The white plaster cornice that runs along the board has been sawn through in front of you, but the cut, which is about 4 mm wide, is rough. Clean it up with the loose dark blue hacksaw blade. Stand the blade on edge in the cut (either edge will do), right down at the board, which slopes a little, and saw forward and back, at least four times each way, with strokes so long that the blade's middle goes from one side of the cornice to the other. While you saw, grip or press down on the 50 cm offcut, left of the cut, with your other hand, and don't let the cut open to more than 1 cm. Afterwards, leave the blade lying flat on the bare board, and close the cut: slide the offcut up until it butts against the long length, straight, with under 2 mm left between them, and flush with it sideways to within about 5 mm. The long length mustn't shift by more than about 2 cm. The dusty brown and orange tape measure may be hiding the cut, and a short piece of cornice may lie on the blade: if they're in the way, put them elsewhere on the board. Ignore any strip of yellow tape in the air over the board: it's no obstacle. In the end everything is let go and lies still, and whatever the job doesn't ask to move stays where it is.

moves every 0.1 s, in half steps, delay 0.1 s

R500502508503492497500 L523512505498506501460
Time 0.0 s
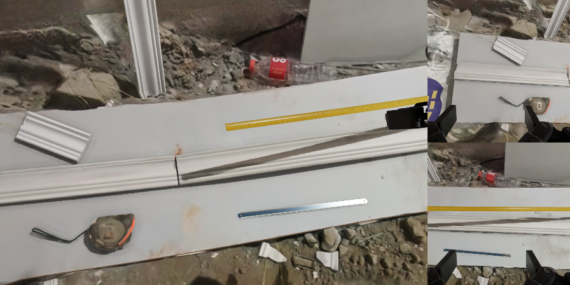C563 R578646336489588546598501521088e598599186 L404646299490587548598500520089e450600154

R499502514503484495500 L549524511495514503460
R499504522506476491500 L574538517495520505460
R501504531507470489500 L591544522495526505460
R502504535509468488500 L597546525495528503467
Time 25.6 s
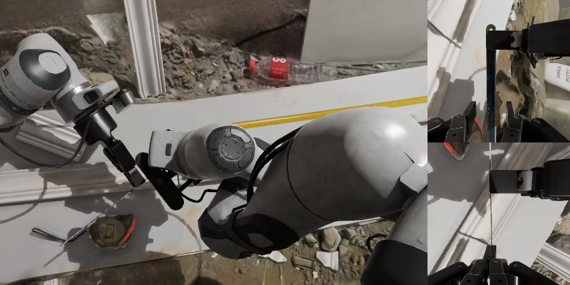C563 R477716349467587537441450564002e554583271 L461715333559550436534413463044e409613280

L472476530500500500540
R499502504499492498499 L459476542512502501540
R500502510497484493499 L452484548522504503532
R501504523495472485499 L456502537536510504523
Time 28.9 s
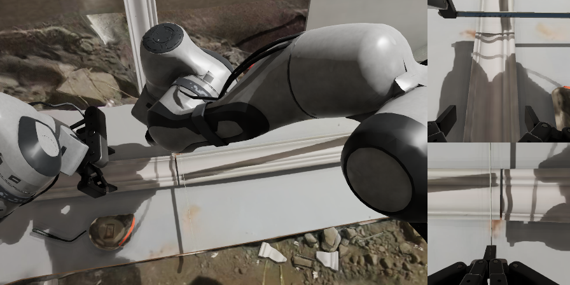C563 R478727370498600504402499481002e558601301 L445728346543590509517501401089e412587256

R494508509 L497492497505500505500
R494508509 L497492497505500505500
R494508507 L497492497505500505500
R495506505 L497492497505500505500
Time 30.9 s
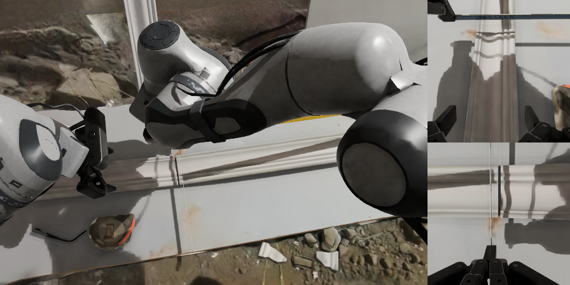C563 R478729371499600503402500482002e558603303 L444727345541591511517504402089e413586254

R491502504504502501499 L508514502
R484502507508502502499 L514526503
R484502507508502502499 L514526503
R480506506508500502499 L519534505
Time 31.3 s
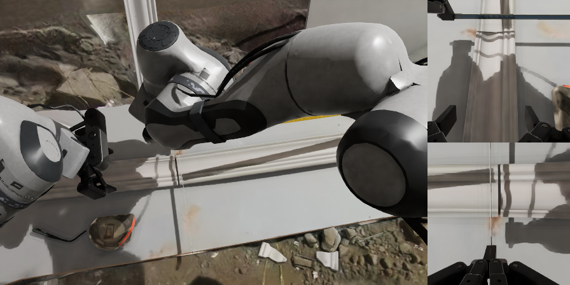C563 R477728371500600504401500483002e557603303 L444728345541591512518504402089e413586254

R480508506507500504499 L522538509
R480510508507500504499 L522540509
R484510508505500503499 L518534510
R490510508 L514534510
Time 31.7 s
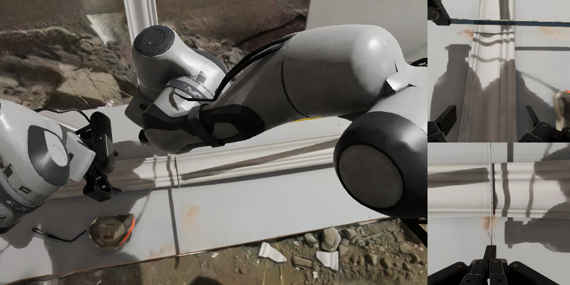C563 R475729371499600506401500483002e557603303 L447730345541590512519504402089e412587256

R492508508 L510532511
R494508507 L510534511
R494510507 L510536511
R495510505 L511536513
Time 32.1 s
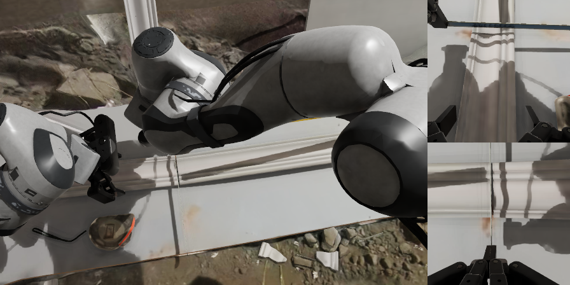C563 R475730371499600505401500483002e556604303 L448732345541590512519504402089e412589258

R495508505 L509532512
R495506505 L505526512
R494504507 L503522513
R494504507 L501518515
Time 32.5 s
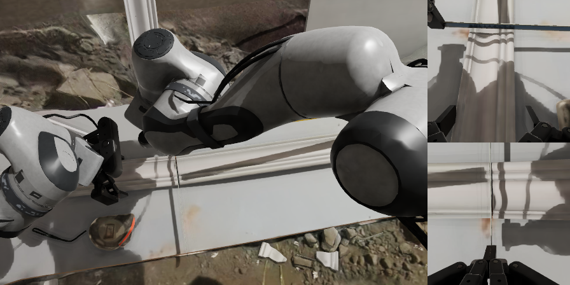C563 R475731371499600506401500483002e556604304 L449734345541590512519504402089e411590259

R495502503 L501518515
R497502503 L501518513
R497502503 L501518513
R499502504 L501518513
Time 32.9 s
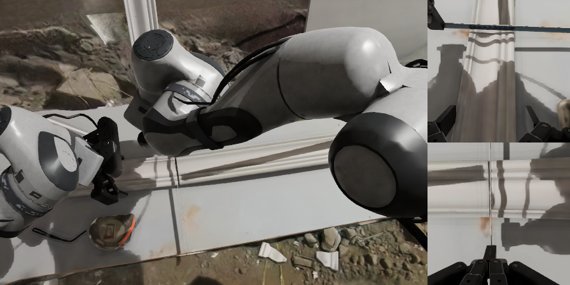C563 R475731371499600506401500483002e556604303 L449734345541590512519504402089e411590259

L501518513
L501518513
L501518513
L504516511
L504514509
L503508507
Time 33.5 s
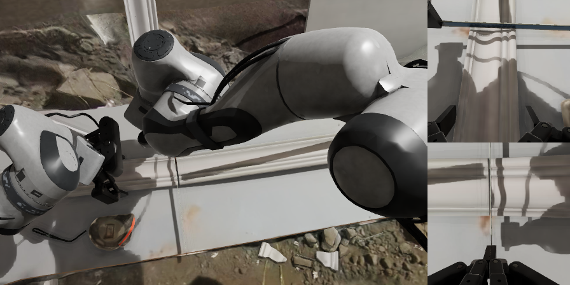C563 R474731372499600507401500483002e556604303 L449736346541591511518504402089e411591261

L499504504
hold
hold
R503500497
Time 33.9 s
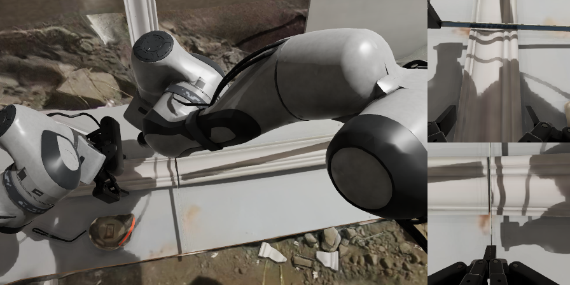C563 R474731372498600508401500483002e555604303 L449737346541590511518504402089e410592262

R501500496
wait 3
L500498500500500500460
L500498500500500500460
L500498498500500500460
L500500498500500500460
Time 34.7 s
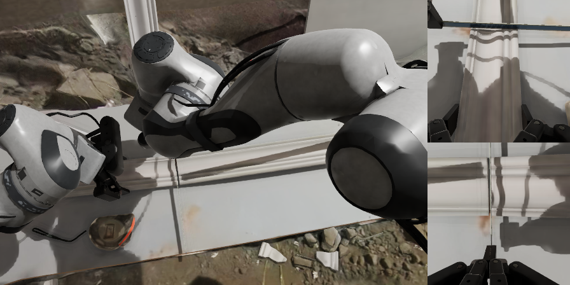C563 R474731372498600508401500483002e555604303 L449737346541590511518504402078e410592262

L500500498500500500460
L500500498500500500460
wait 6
L500498498
L500496498
L500496498
L499496498
L497496497
L495496497
L495496497
L495496497
L495496497
L495496497
L495496497
L495496497
L495496497
L495496497
L495496497
L495496497
L495496497
L497496497
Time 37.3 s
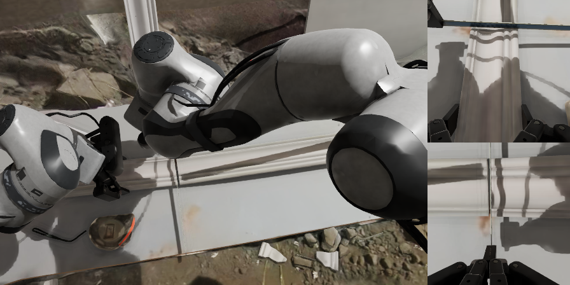C563 R474731372498600508401500483002e555604303 L449737346541590511518504402078e410592261

L499496498
L500496498
L502496499
L504496499
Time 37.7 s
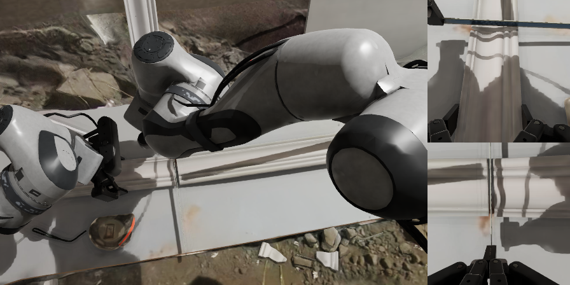C563 R474731372498600508401500483002e555604303 L448737346541591511518504402078e410592261

L506498501
L506498501
L506498501
R502502500498500500499 L504498501
R504506499 L502498500
R505508497
R507512496496500499499
R505516495
R505518495
R505520497496498499499
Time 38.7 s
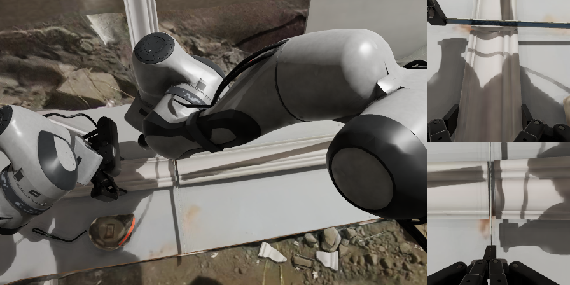C563 R475732371499600507401500484002e555604303 L448736346541591511518504402078e410592261

R503520497
R500522498496498499499
R500524498
R500526498494500499499
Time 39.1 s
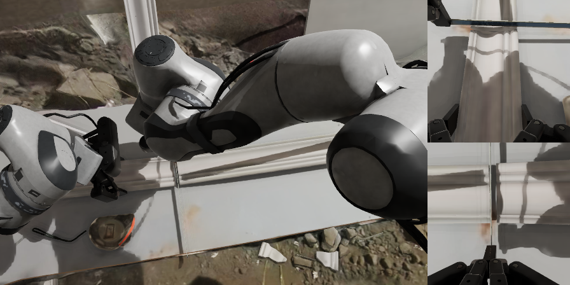C563 R475733370499600506401500483002e555604303 L448736346541591511518504402078e410591261

R499526498
R498522500
R497518503
R497514505
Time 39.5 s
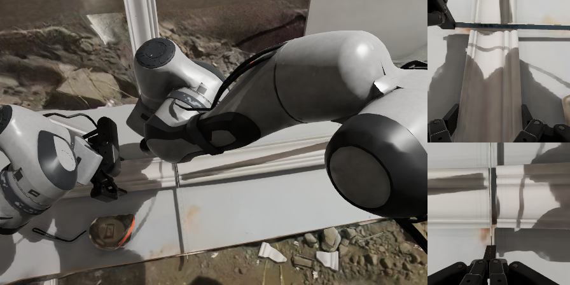C563 R476735369499600504401500484002e555605304 L448736346541591511518504402078e410591261

R497512505
R497512505
R497512505
R497512505
R497512505
R497512505
R496508507
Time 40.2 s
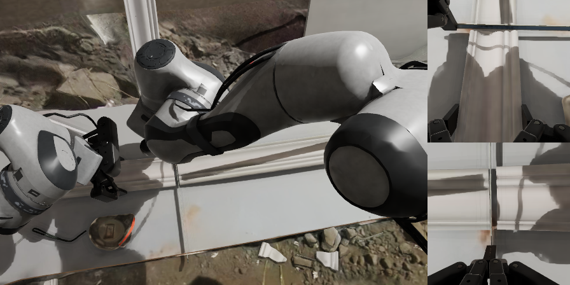C563 R476736368500600504401500484002e555605304 L448736346541591511518504402078e410591261

R496504507
R498500508
R499498504
hold
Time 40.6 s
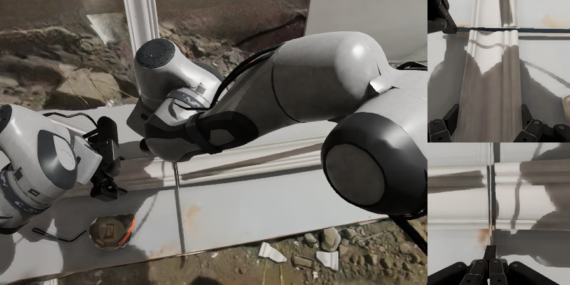C563 R475737369500600503401500484002e555607305 L448736346541591511517504402078e410591261

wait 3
R497502503 L504502501
R496504509502504500499 L504504501
R492504525502506500499 L504504501
R491506539502508500499 L504504501
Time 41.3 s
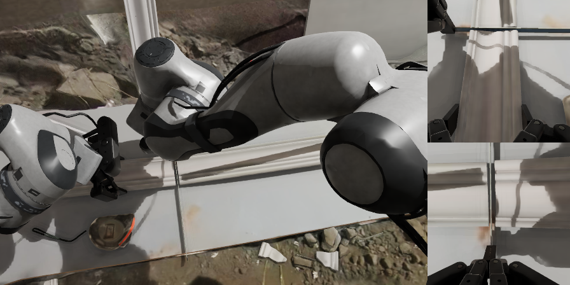C563 R475737370499600503401500484002e554608305 L448736346541591511517504402078e410591261

R488504559502508500499 L504504501
R487504573502506500499 L504504501
R484504585 L504504501
R482504586 L504504501
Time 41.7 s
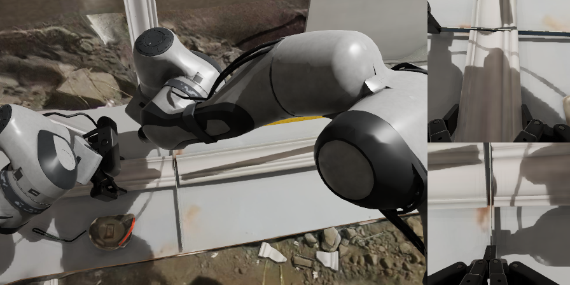C563 R474736377499600504401500486002e554611308 L448736346541591511517504402078e410591261

R482506566 L504504501
R481508561 L504504501
R483508554 L504504501
R482504551 L501504502
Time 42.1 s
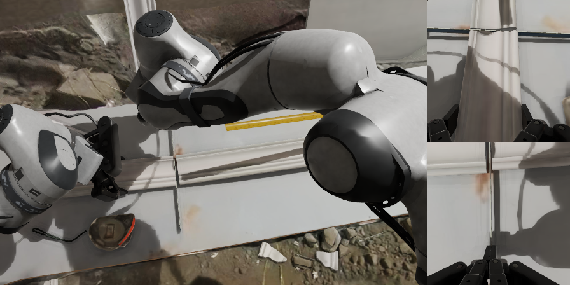C563 R473736387499600504401499487002e552618311 L449736346541590511517504402078e410591261

R484504541
R484502535
R484502531
R487502530
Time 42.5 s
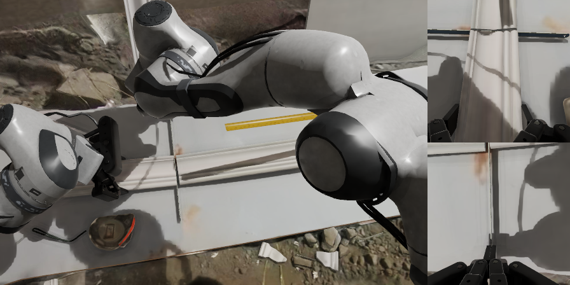C563 R472737392499600503401499487002e551622313 L449736346541590511517504402078e410592261

R487502528
R488502526
R490502526 L499504498
R490502526
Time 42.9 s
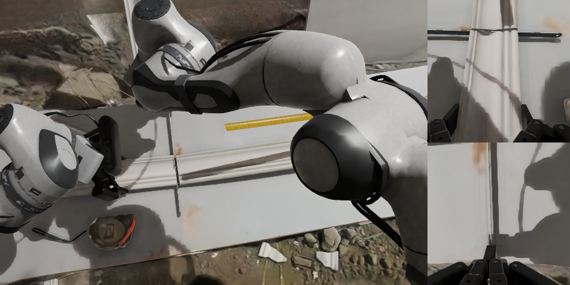C563 R471737395499600503401499487002e550626314 L449736346541590511517504402078e410592261

R491502520
R492502515
R492502508
R492502506
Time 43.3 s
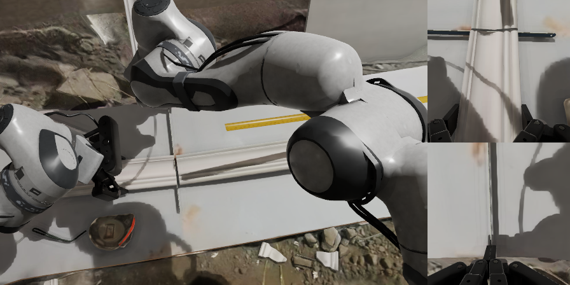C563 R471737397499600503401499487002e549628314 L449736346541590511518504402078e410592261

R492500506
R495500505
R495500505
R495500505
